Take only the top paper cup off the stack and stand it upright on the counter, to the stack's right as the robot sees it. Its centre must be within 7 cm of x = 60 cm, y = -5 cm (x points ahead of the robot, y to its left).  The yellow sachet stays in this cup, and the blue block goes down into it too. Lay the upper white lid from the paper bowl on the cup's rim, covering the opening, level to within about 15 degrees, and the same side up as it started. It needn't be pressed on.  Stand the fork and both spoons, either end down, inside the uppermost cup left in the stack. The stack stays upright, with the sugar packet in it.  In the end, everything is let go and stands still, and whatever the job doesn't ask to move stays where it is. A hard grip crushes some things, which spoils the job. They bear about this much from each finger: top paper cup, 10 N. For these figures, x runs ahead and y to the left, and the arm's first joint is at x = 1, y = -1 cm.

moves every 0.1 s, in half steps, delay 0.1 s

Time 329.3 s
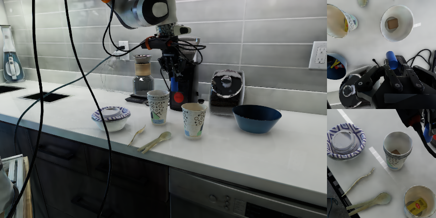C519 R513546469514598510428503569029e421444385

R549468346501494507490
R532482337503494508490
R511500339503494508490
R497512344504496507490
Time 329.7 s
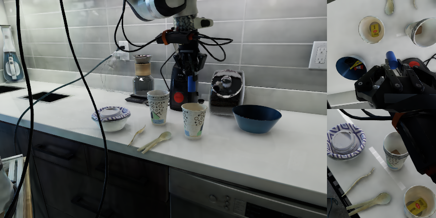C519 R527542446514599509428504569029e422442378

R486514381506496506490
R480514415506496503490
R477506458507494501490
R476500487508494500490
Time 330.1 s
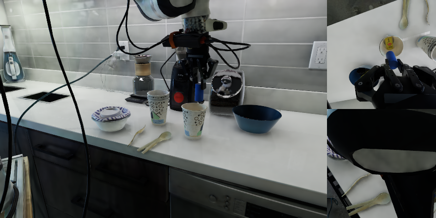C519 R530544427511599508428503569029e422439372

R476496501508496500490
R479494504507496499490
R479494504507496499490
R482494504507496499490
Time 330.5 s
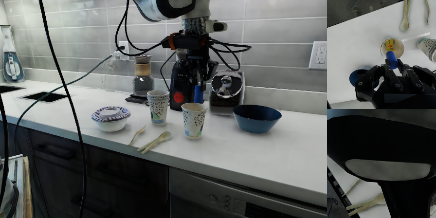C519 R529545426511599508427502569029e421439372

R482494504506498500490
R486494503
R492496500
hold
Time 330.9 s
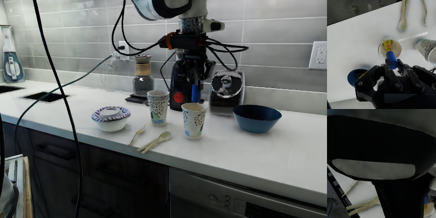C519 R527544426511599511427500568029e419438370

hold
R504502499
R504502501
R504502501
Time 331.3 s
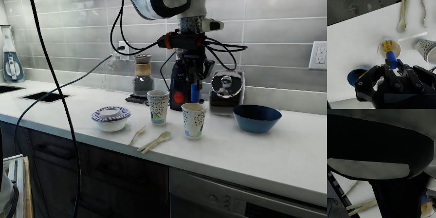C519 R526544426511599511427500568029e419437370

R504502501
R504502501
R504502501
R504502501
R504502501
R504502501
R504502501
R504502501
R506502503
R506500503
R506498503
R503498503
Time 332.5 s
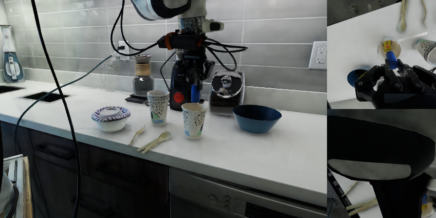C519 R526544426511599511427500568029e419438370

hold
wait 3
R494522497
R487542496
R489572494
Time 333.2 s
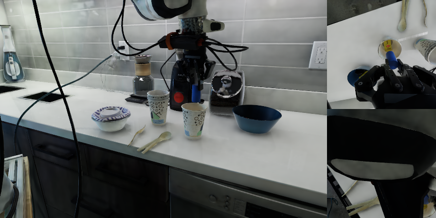C519 R527545426511599511427500568029e420438371

R489596497
R489604497
R490602499
R492578500
